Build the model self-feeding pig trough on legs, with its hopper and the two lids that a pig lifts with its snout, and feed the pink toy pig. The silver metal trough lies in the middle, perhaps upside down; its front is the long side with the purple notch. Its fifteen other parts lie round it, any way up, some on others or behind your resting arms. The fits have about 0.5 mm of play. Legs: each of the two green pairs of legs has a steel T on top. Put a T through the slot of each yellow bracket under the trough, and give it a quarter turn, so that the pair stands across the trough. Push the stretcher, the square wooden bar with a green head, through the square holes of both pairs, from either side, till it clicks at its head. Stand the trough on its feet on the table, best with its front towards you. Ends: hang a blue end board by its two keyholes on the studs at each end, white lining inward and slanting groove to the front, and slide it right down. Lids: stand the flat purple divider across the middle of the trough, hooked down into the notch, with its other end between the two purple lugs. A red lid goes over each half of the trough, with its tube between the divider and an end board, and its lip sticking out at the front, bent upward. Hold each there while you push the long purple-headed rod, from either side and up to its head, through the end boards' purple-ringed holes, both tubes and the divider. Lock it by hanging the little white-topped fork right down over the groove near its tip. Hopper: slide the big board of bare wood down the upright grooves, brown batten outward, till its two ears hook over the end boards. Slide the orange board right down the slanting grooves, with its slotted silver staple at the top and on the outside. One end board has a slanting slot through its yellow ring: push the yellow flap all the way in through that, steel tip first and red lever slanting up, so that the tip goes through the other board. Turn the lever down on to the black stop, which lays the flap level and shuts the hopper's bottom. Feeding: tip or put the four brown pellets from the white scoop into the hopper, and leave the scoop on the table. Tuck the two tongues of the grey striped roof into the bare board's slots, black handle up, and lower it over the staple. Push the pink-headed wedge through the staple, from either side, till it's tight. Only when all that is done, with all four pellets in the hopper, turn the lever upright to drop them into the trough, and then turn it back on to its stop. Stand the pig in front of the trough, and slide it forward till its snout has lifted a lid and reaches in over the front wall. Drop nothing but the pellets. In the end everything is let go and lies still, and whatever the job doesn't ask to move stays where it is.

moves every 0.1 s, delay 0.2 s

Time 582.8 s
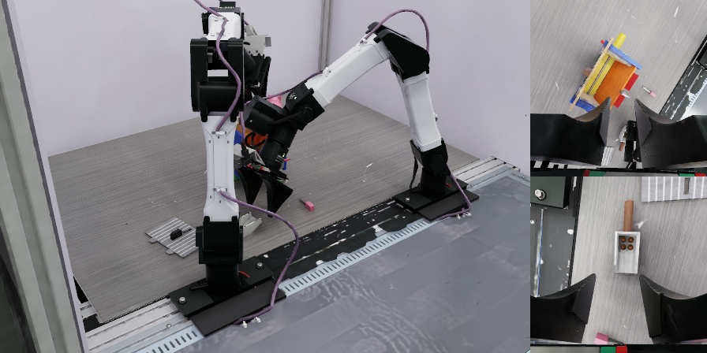C530 R497674511456574449430507571060 L497635566544578544586477455035

R481488496501502509500
R484491497501502508500
R489494499500501505500
R494497500
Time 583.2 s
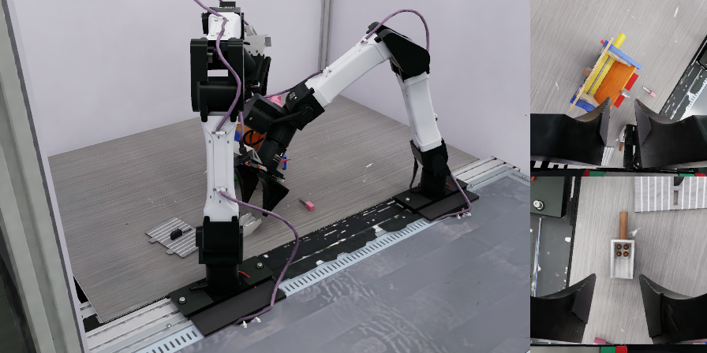C530 R493672510451572451431502572060 L497635566544578544586477455035

R498499500
hold
hold
R501501501
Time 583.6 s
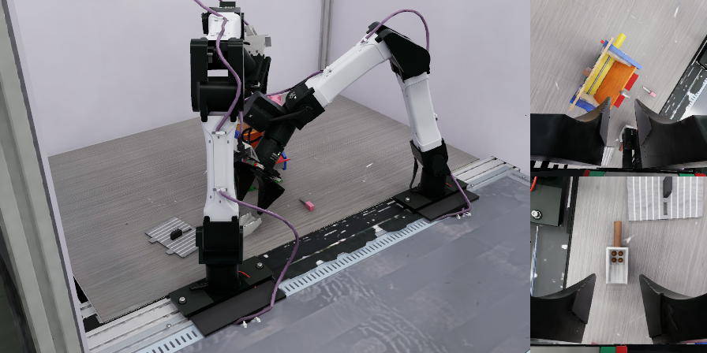C530 R491671510448570451431500573060 L497635566544578544586477455035

R502501501
R502501501
R502502501
R502502501
R502502501
R502502500
R502502500
R502502500
R502501500
R502501499
R502501499
R503513497500501499500
R503524496
R503525496500502498500
R496518493500501500500
R488505491499501503500
R483495489499501506500
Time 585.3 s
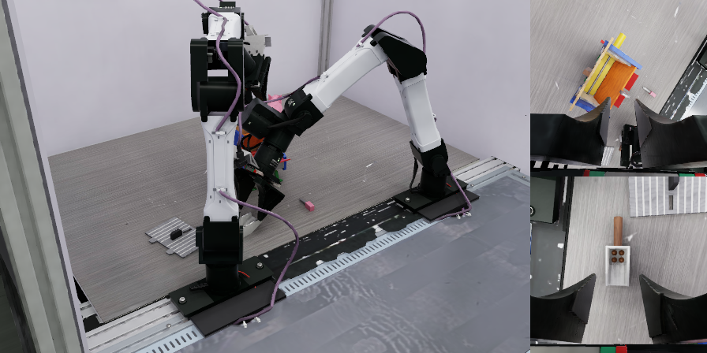C530 R492677510450572452432502573060 L497635566544578544586477455035

R481494489499501506500
R482495489500501506500
R485499490500501505500
R489501492500501503500
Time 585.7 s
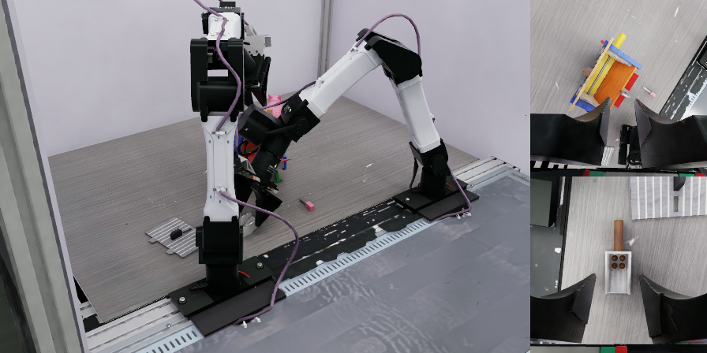C530 R489678508449571451432502573060 L497635566544578544586477455035

R490501493501502503500
R489500494501502503500
R490501493501501503500
R490502493501501503500
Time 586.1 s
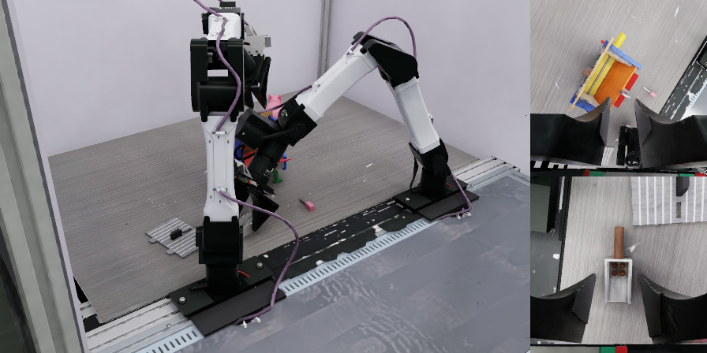C530 R488680506450571451431502573060 L497635566544578544586477455035

R491500495501501503500
R492498496501502504500
R492495497500502504500
R492494497500502504500
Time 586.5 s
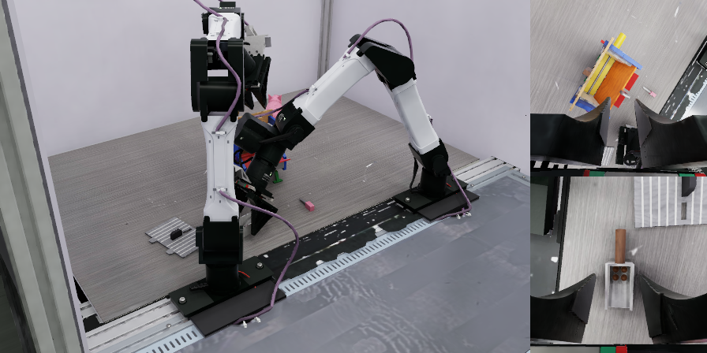C530 R488682505451572450431503572060 L497635566544578544586477455035

R493495497501502504500
R493495497501501504500
R494495498501501504500
R495496499
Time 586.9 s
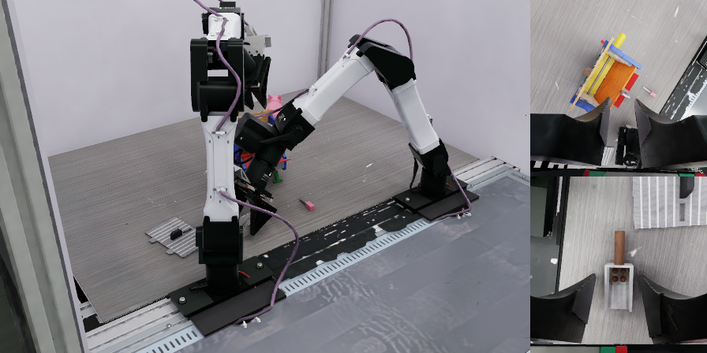C530 R487682505449571451432502573060 L497635566544578544586477455035

R496497501
R498498501
hold
hold
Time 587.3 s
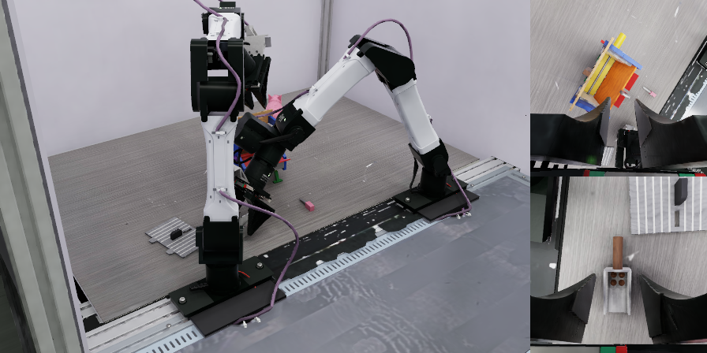C530 R485681504447570452432500573060 L497635566544578544586477455035

hold
R501499500500500500460
R501499500500500500460
R501499500500500500460
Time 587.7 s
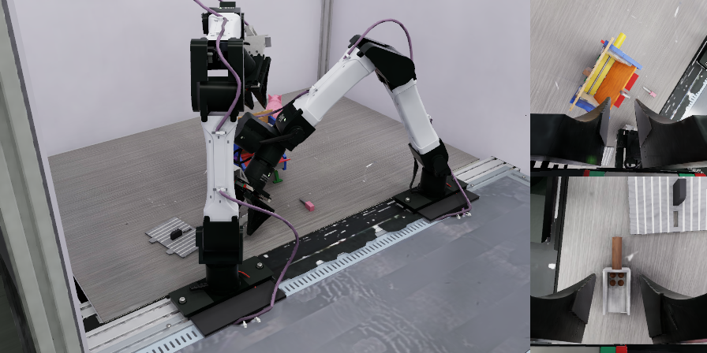C530 R485681505447570452432499573049 L497635566544578544586477455035

R501499500499500499466
R501499500499500500465
R501499500499500500465
hold
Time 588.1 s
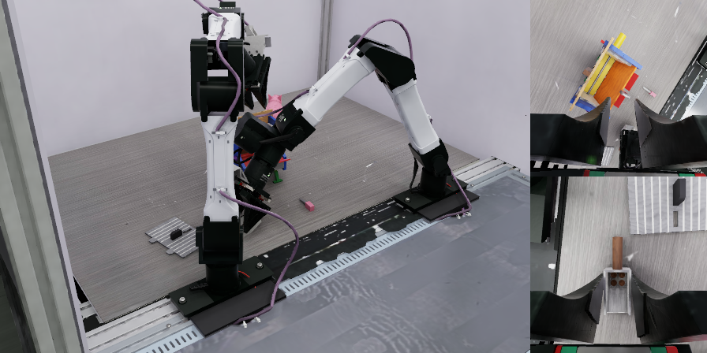C530 R485681505447570452432499574035 L497635566544578544586477455035

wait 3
R506486501500500498490 L474491497502493500500
R511473502501500496490 L448481495503486500500
R511462502501499496490 L425472489504479500500
R508452500 L410464483506475501500
R499446512500499501490 L413456474508475502500
R496447525500500503490 L419454469509476502500
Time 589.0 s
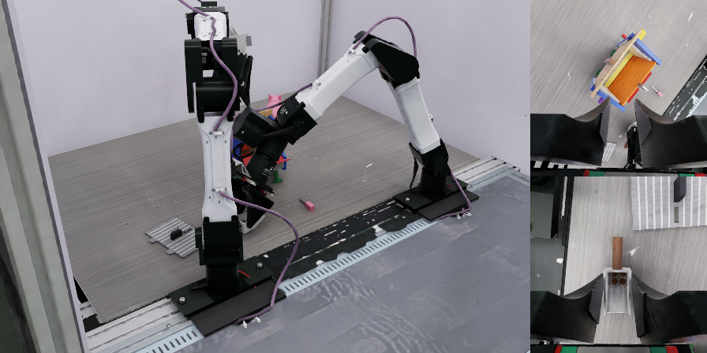C530 R487674505448571452432501574035 L479633566536578551593477471035

R497449535500501502490 L423454462508476503500
R498448541501502503490 L424455458508475503500
R501448541501502502490 L428456451508474504500
R504447536501500502490 L432457446508474504500
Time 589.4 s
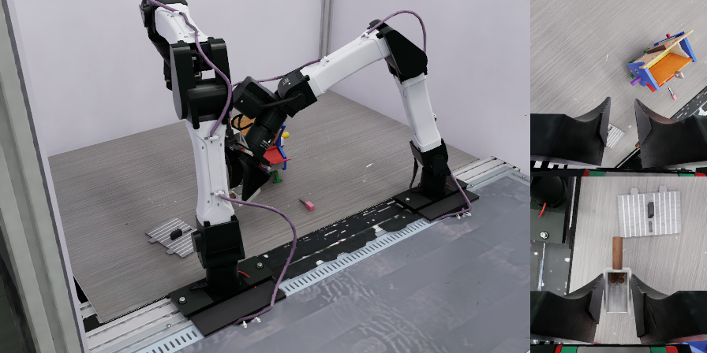C530 R484659512444568453435498576035 L452623556519575563598479496035

R507450536501500501490 L440458443507475505500
R510453539502500500490 L446459443507476506500
R512465544502501497490 L459466451506480505500
R512473546502502495490 L469473459505484505500
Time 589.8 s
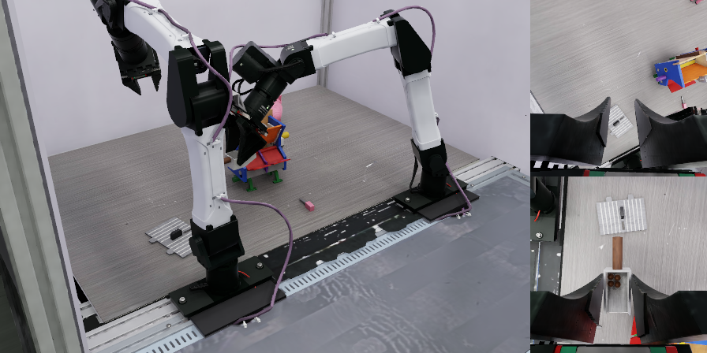C530 R482643524439566456438495578036 L429613540497572569596483522035

R512481550501502493490 L484480474504490504500
R512485552501503492490 L494485486503495503500
R510496550500502491490 L500487493503498503500
R508509546500502489490 L501488494502499502500
